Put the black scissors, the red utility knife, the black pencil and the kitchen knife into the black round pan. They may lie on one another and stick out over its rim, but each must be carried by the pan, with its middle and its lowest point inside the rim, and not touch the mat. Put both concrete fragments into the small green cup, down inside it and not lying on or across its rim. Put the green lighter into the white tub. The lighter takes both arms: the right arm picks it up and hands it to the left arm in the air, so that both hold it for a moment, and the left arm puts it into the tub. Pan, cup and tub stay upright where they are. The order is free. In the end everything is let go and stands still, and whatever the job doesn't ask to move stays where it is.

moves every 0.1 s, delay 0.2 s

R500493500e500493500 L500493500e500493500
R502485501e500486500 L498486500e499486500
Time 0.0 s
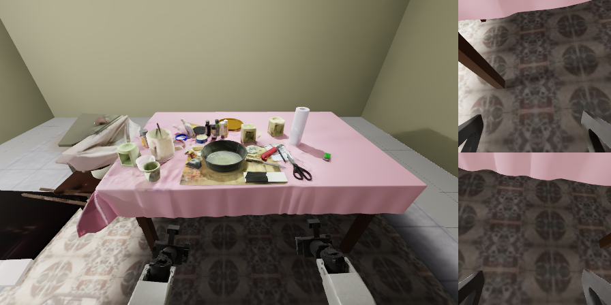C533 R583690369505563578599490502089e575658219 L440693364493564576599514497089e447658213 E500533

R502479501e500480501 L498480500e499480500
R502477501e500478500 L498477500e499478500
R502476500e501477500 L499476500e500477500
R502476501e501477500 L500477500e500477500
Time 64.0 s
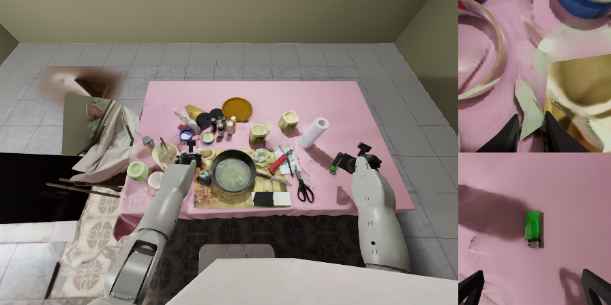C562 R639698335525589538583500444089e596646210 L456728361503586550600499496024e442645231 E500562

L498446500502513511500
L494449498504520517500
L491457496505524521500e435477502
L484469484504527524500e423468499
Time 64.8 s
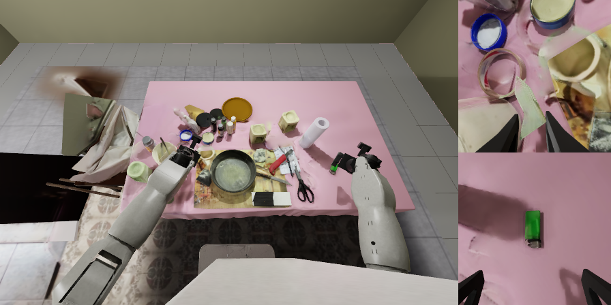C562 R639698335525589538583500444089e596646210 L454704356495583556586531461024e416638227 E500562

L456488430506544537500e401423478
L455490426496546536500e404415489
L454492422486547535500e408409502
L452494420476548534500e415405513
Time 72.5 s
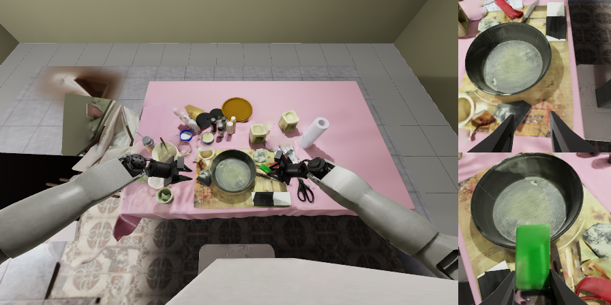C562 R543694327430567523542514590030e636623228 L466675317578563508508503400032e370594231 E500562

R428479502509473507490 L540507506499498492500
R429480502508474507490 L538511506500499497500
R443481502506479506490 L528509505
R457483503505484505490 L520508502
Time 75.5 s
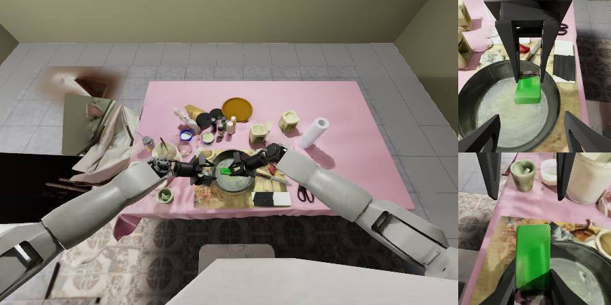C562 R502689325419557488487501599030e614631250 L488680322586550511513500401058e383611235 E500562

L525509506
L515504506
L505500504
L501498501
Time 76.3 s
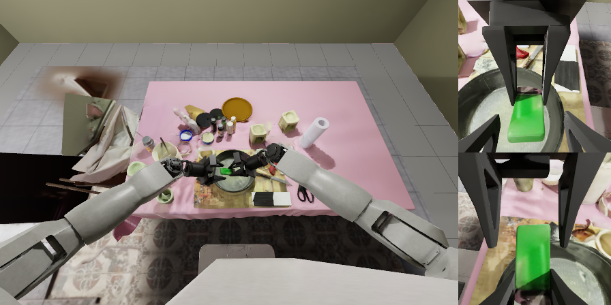C562 R502689325419557488487501599030e614631250 L497684323587549511513499401058e389617237 E500562

hold
hold
L500499500500500500460
L500499500500500500460
L500498500500500500460
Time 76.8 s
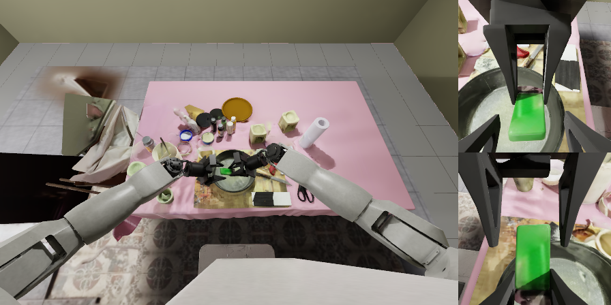C562 R502689325419557488487501599030e614631250 L497684323586549511513499401051e389616237 E500562

L500499499500500500472
L501499499500500500473
L500499500500500500473
hold
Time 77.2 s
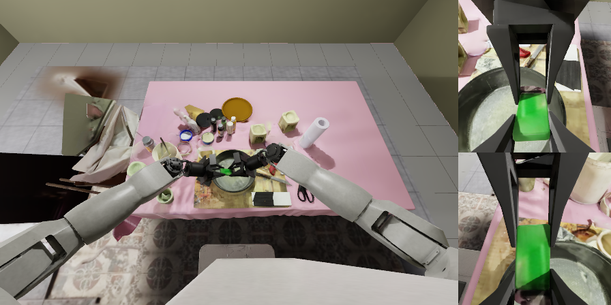C562 R502689324419557488486501599030e614631250 L497685324586549512514499401029e389616237 E500562

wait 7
L500498500
hold
L500498500
R500499500500500500531 L500498500
R500499500500500500531 L501498500
R501499500500500500527 L501498500
R501498499500500500507 L500498500
hold
hold
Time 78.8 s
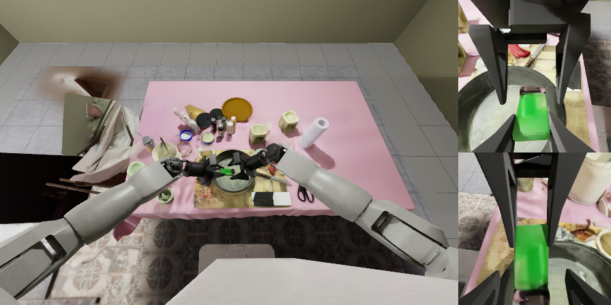C562 R502689324419557488486501599059e614630250 L497685324586549512513500401029e389616237 E500562

L501498500
L501498500
hold
R513491502 L487492499
R526483503 L475485498
R547484505498508497500 L455481508501502508490
R560491504496517494500 L442480520502504515490
R566504498493524491500 L439482529503506521490
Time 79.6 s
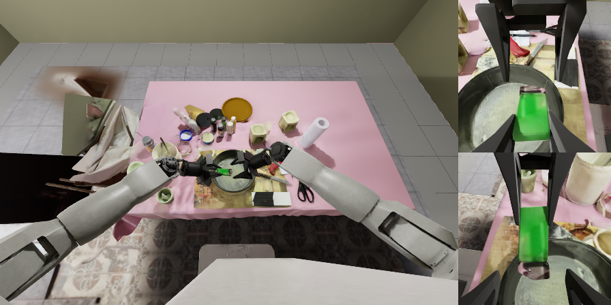C562 R507684325419557490488501599060e619628248 L492682323586550510513499401029e386613237 E500562

R567517489491527489500 L442479539505506522490
R563520487491527489500 L444481540504507522490
R538513488494516494500 L467489525502504513490
R536510491494516495500e510497470 L466490525503503513490e499491512
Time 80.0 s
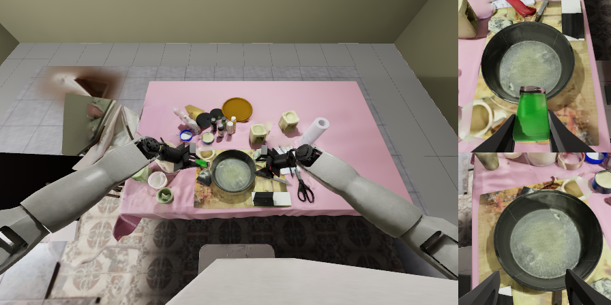C562 R534685328427567513524508597060e634623236 L468677333569572505503504400029e378602242 E500562

R523504497497512497500e504500479 L478494513501503509490e500495506
R537507496495518494500 L467498518501504513490
R527510491495513495500 L477497515501502509490
R538513489494517494500 L465494525503503514490
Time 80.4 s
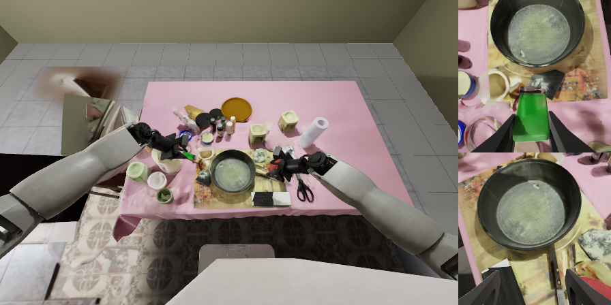C562 R547687328436573524545511588060e638622225 L455676340555583503496506400029e377598247 E500562

R551514493493525492500 L456498527503506517490
R564516494491530490500 L445502533504507521490
R560526487490530490500 L457501528503504516490
R555530486490529490500 L472500519502503511490
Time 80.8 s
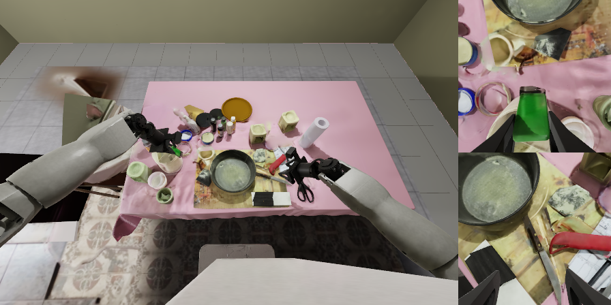C562 R566691328453581536571510570060e640622215 L440677348536593502487507401029e378595252 E500562

R543533487491528493500 L490500509501502505490
R539535489491528493500e470521482 L499499504
R528531491493522495500e477515492 L502499501
R517523493495515497500
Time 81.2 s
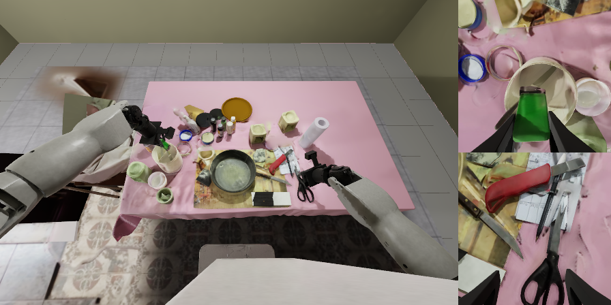C562 R591701325483590540594503533060e634627204 L429677355523597504483508402029e379593256 E500562

R510509500498508499500
R503502501e498500502
R496501499
hold
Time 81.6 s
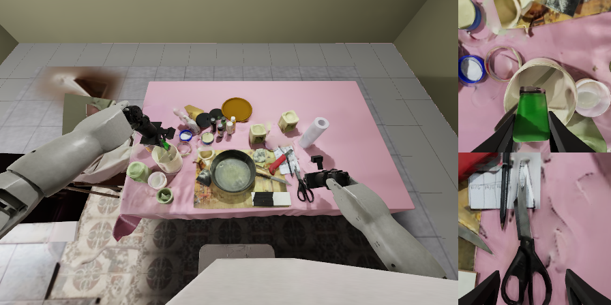C562 R598710323495593537599500514060e627632201 L429678355523597504483508402029e379594256 E500562

R501497501
R501497501
R501498500
L500498500
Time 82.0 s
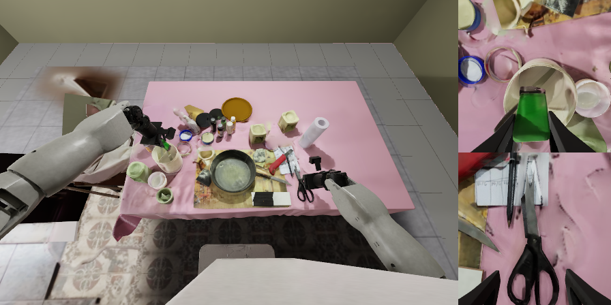C562 R597710323494593536599501514060e627632202 L429678355523597504483508402029e379594256 E500562

L500498500
hold
L500498500
hold
L500498500
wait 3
R498510507499499499488 L493503495496505507490
R495522514498498499488 L486508491491509513490
R495532517498499499494 L485511492489511518490
R496534517499500500500e497500532 L486510495488513520490
R496529510e502497525 L493522499493509513490
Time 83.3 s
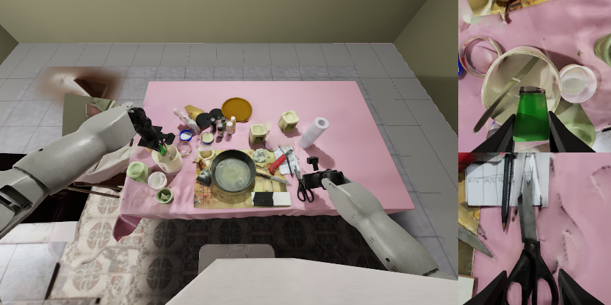C562 R597717325495594534599500516047e626632206 L424682350509599492474495404029e381594259 E500562

R501519506 L499534503498503505490
R509508508 L500542502
R504510502 L500549496
R499507500e505495508 L501540496
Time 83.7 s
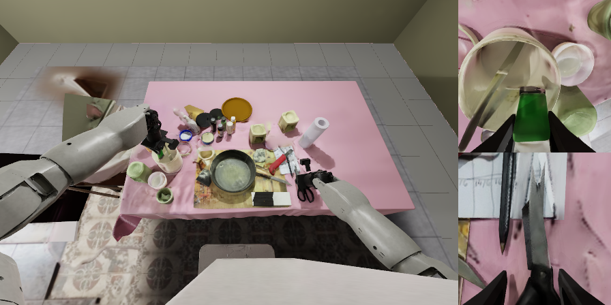C562 R595728328494594533599501516047e625633214 L421691351492599485466483407029e388597266 E500562

R498505500e507493508 L504527498
R502500502 L504516500
R500500500 L500500500 B500500500
R500500500 L500500500
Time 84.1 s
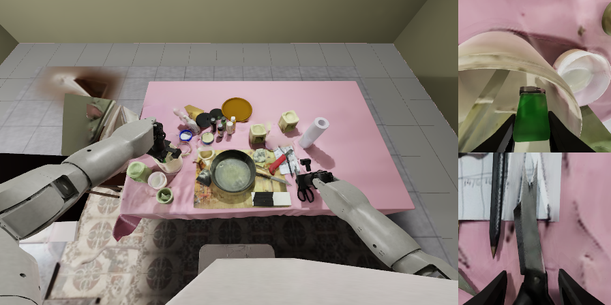C562 R596729329495594533599500515047e625633215 L421707349491598483467481408029e394603267 E500562

R498499500
hold
L499499501
L499498501
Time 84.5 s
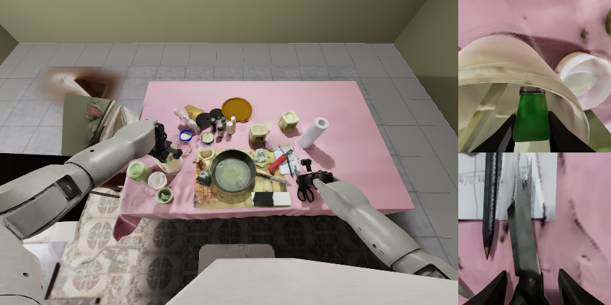C562 R597730328495594533599500516047e625633215 L421707349491598483466481408029e395604267 E500562

L499498501
hold
R499498501 L500501501
R499498503 L500504501
R498498504 L499505501
R498498505 L503505501
R498497504e506494507 L503502501
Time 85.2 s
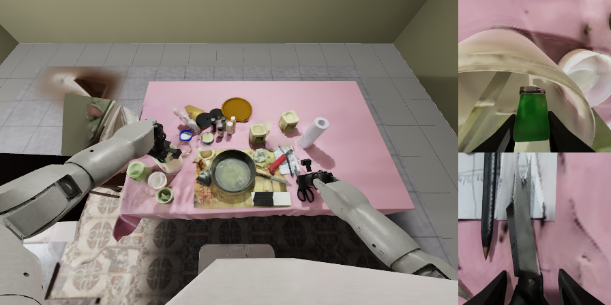C562 R597730328495594533599500516047e625633216 L420708350491598483467481407029e395604267 E500562

R499498501e506494505 L503500500
R499497501
R503497502
R501498500
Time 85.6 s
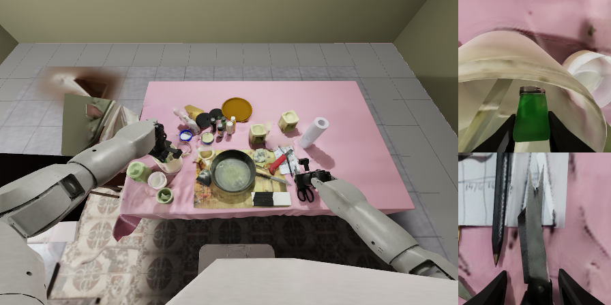C562 R594730330494594533599500516047e626632218 L420709350491598484467482407029e396605268 E500562

hold
hold
R501499499500500500460 L501499500500501500514
R501499498500500500460 L501499499500501500510
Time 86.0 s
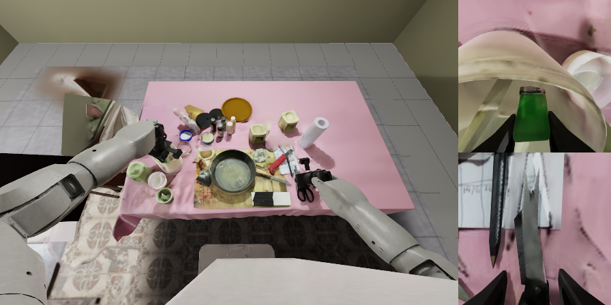C562 R595730330494594533599500516047e626632218 L420709350491598484467482407029e396605268 E500562

R501499499500500500468 L500499500500501500509
R500499499500500500478
R500498500500500500478
R500498500500500500478
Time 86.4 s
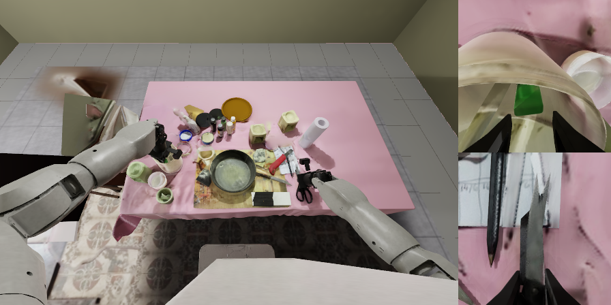C562 R595730330495594534599500516023e626632217 L421709350491598484466481408037e396605268 E500562

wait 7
L500498500
hold
hold
hold
R499490500 L500490500
R500481500 L500483500
R497461501501495501490 L500466500
R495447501502490501490 L496452500
R488441502503481503490e549459511 L494438504
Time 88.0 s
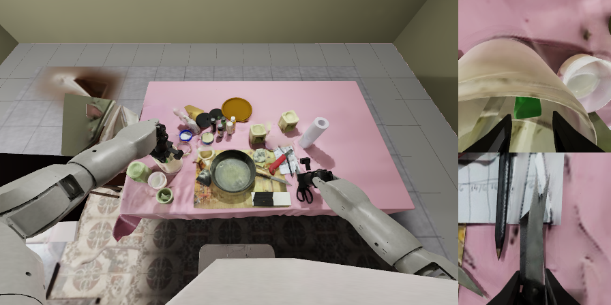C562 R594726329493594533599501517023e628631216 L423707349491598483464481409037e394603267 E500562

R482441504505473504490e553449522 L494433506
R463451505506468505490e541456531 L496445504
R447456507507465504490e526466536 L497459502
R434468510507466504490e508483539 L498472500
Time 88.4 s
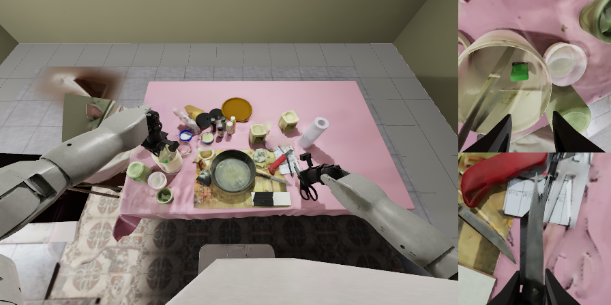C562 R588710327481593532592505539023e640621219 L422686349490598483465481408037e386596265 E500562

R424480510507468505490e492496541 L499478500
R419488508506468506490e483503542 L500487499
R418490509506468507490e476507544 L499493499
R419491511506469506490e471509545 L499496500
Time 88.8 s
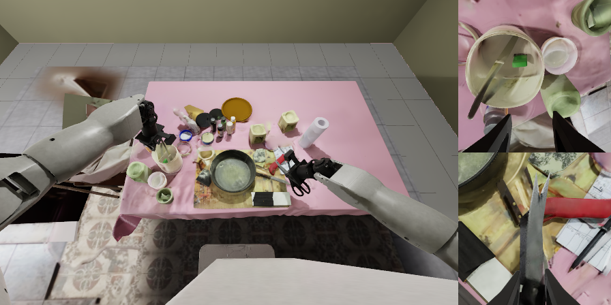C562 R567703327464590526568506573023e644615230 L421676350490598484465481408037e383591265 E500562

R422490512507471506490e467509545 L500496500
R423490512507472506490 L500496500
R426491511506473506490 L500497500
R428492510505473505490 L499497500e498492503
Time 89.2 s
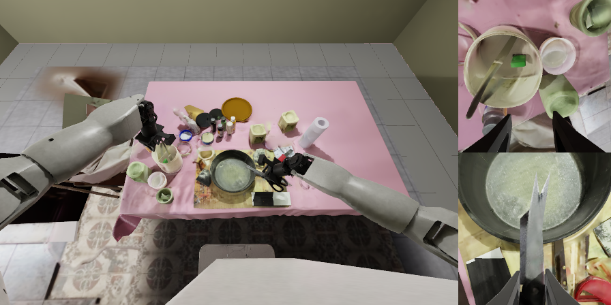C562 R537703327448585512532506595023e634618246 L421676349491598483465481408037e383591264 E500562

R428492510505473505490 L499497500e498491503
R435506509505477505490 L499496502
R444520508505481505490e444512525 L500498502
R467517505502489502490e463509512
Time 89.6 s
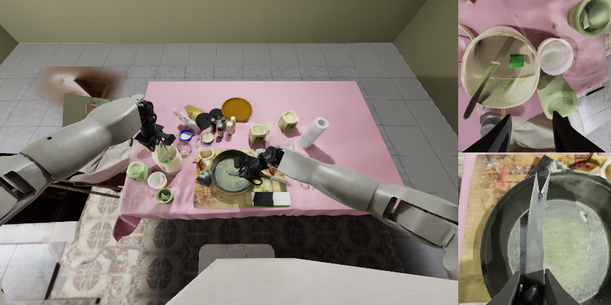C562 R511704328441580496494501600023e619621261 L421676349491598483465481408037e382590265 E500562

R483522497499496500490
R494527498
R499527500
R497519499
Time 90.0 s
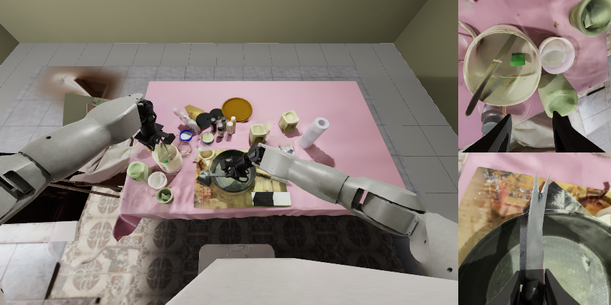C562 R498711330439579490480498598023e605625267 L421675349491598483465481408037e382589265 E500562

R496507500 Le499493503
R495500500 Le499493503
R497497500 L499496501
R498497500 L498496502
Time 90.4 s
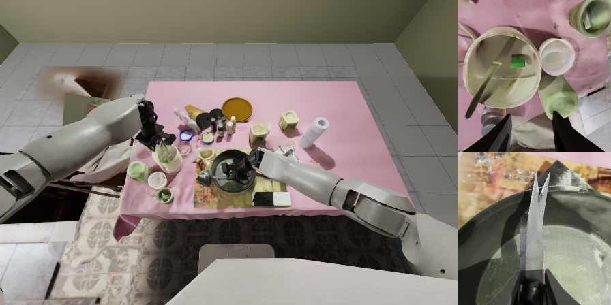C562 R500720330440579489481499598023e601627266 L422676349491598483465481408037e382589265 E500562

R498498500 L498498500
R498498500
R498497501
R498498501
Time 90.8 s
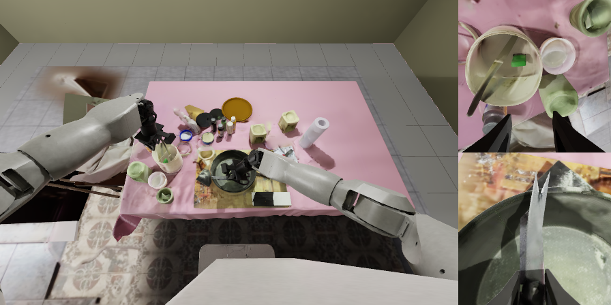C562 R500720329440579489481499598023e601627266 L421675350491598484465481408037e382588266 E500562

R499498501
R500498500
R500498501
R501498501
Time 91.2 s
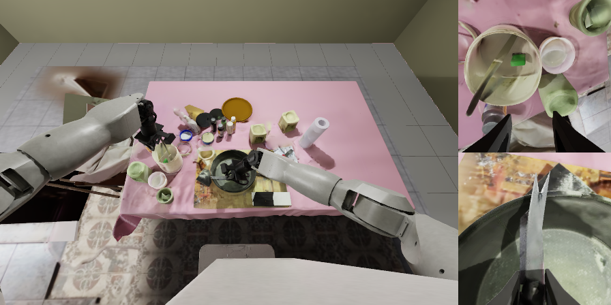C562 R499719329440579489481499598023e601627266 L421675350491598483465481408037e382588266 E500562

hold
hold
R500499500501500500514
R500499500500500500512
R500498499500500501510
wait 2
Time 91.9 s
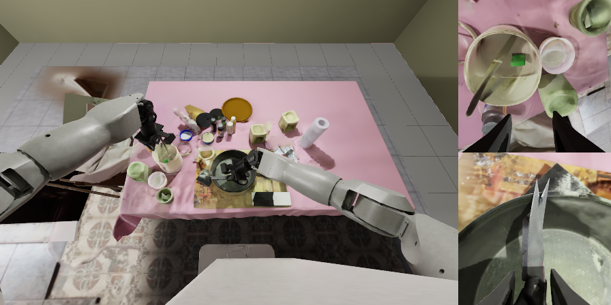C562 R499719330440579490481498598033e601627266 L421675350491598483465481408037e382588266 E500562

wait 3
R500487500
R500474500
R510459504501495497500
R522450510502490494500
